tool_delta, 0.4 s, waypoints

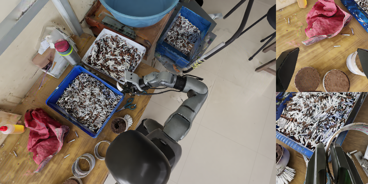R -67 697 195, -85 51 -14, 3 31 95, 7. L -356 589 -221, -32 62 72, 90 -5 43, 82. Camera 794, 1 97 26, 100 -1 0

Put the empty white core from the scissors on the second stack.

R518493488501501501493 L500500500500500500501
